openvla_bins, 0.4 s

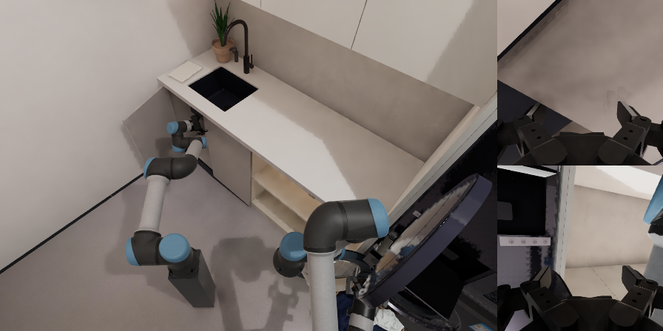R 450 400 1027, 38 -81 45, -91 -23 36, 85. L -308 -291 1955, 60 -19 78, 33 94 -2, 85. Camera 2114, 0 -59 -81

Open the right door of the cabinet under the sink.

128 128 128 128 128 128 255 119 137 118 115 140 121 255
